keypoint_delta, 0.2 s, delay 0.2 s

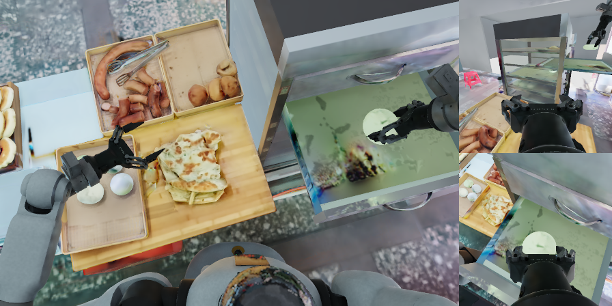R 371 740 312, -23 94 26, 75 0 66, 85. L -210 842 328, 75 28 60, 62 -1 -78, 101. Camera 1241, 0 95 31, 100 0 0

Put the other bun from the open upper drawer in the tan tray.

R500500500503500503496500497 L549468511506494479516493497
